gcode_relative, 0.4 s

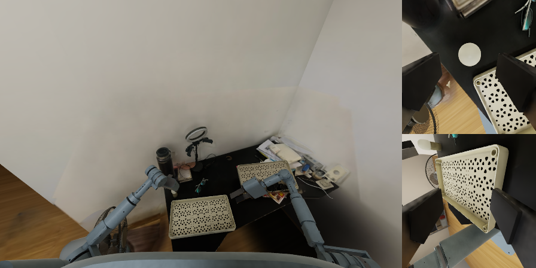R 441 -196 114, -10 79 -61, 7 -60 -80, 60. L 502 196 120, 32 -11 -94, -33 -95 0, 67. Base. Camera 22 0 875, 82 1 -57, 1 -100 -1

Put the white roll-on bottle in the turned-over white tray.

T1 G91 G1 X0.0 Y0.0 Z0.0 A0.0 B0.0 C0.0 S59.5
T2 G91 G1 X8.1 Y-3.8 Z-17.6 A0.0 B-0.1 C0.0 S66.3
